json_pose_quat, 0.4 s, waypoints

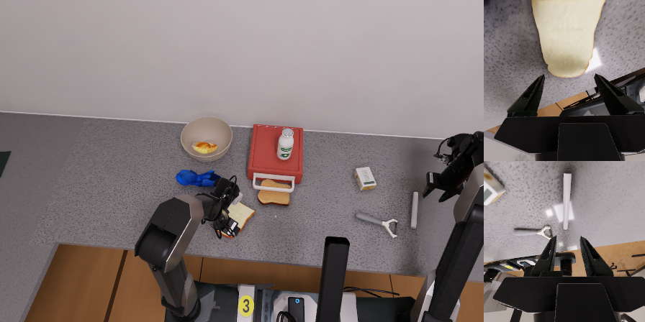R 354 -420 131, -14 3 -99, -26 -97 0, 42. L 232 240 63, 16 -9 -98, -48 -88 0, 95. Camera -102 147 1002, 53 5 -85, 8 -100 -1
{"right": {"position": [0.354, -0.420, 0.131], "rotation": [0.008, -0.989, 0.129, 0.070], "gripper": 0.042}, "left": {"position": [0.232, 0.240, 0.063], "rotation": [0.024, 0.965, -0.245, 0.089], "gripper": 0.095}}

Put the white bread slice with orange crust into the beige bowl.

{"left": {"position": [0.233, 0.240, 0.057], "rotation": [0.021, 0.965, -0.247, 0.086]}}
